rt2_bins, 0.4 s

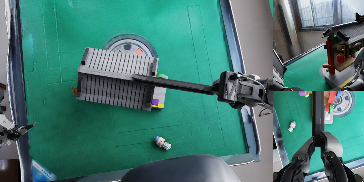R 330 -198 356, 24 67 -70, 96 -29 5, 9. L 360 351 316, 55 -73 42, -75 -64 -13, 120. Camera 216 33 1147, 17 -2 -98, -13 -99 0

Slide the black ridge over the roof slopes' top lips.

0 132 143 128 130 128 128 255 128 128 128 128 128 128 1
